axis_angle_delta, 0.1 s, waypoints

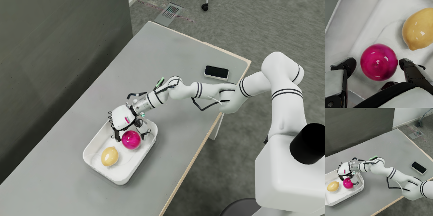R 398 320 50, -18 9 -98, 81 58 -9, 85, tips 38 15 148, 38 126 157, 9 70 85, -9 71 80, -29 73 76. Camera -12 687 1143, 30 -43 -85, -83 -56 0

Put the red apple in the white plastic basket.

position: 0.0 0.0 5.0; rotation: -0.67 -0.45 0.59 0.4; gripper: 9.0; index: 0.0 0.0 0.0
